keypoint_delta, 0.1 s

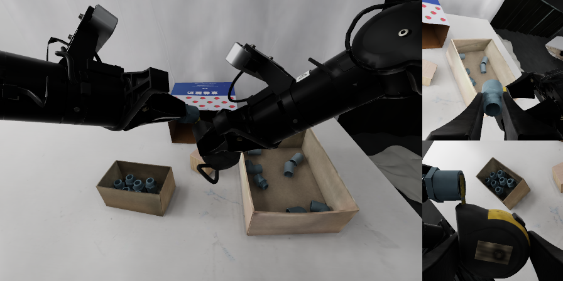R 15 216 253, -69 68 23, 66 48 57, 68. L -58 158 263, 69 48 54, 72 -54 -44, 18. Camera 482, -1 63 77, 100 1 0

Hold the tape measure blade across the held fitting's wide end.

R512514507532525523478483476 L500500500487510508514490491
